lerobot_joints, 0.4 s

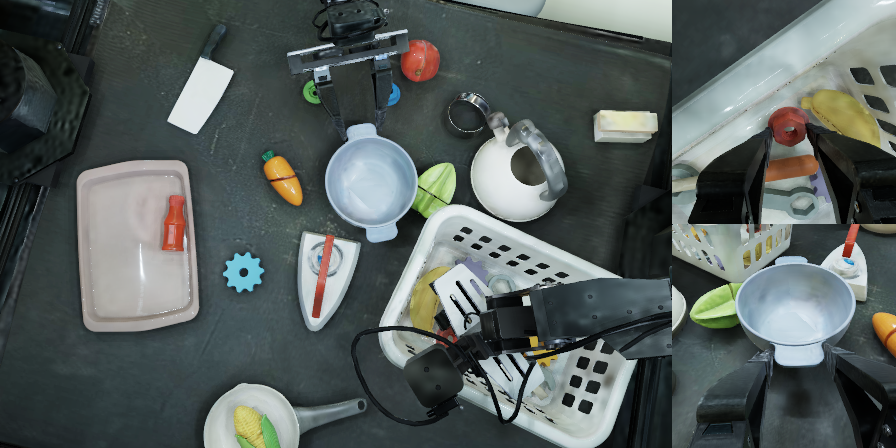R joints 33 39 3 -69 81 134, -73 -3 53, 84 40 -36, 43 -90 0, 39. L joints 25 1 39 9 36 -30, 161 170 45, 18 -18 -97, -68 -74 1, 26. Camera 171 14 753, -16 -3 -99, -23 97 1
{"right_j1.pos": 33.2, "right_j2.pos": 39.4, "right_j3.pos": 3.4, "right_j4.pos": -68.8, "right_j5.pos": 81.2, "right_j6.pos": 134.3, "right_grip.pos": 65, "left_j1.pos": 25.2, "left_j2.pos": 0.8, "left_j3.pos": 39.1, "left_j4.pos": 9.1, "left_j5.pos": 36.1, "left_j6.pos": -29.6, "left_grip.pos": 44}

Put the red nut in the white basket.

{"right_j1.pos": 33.2, "right_j2.pos": 39.4, "right_j3.pos": 3.4, "right_j4.pos": -68.8, "right_j5.pos": 81.2, "right_j6.pos": 134.3, "right_grip.pos": 54, "left_j1.pos": 25.1, "left_j2.pos": 0.9, "left_j3.pos": 40.1, "left_j4.pos": 9.2, "left_j5.pos": 36.0, "left_j6.pos": -29.8, "left_grip.pos": 38}
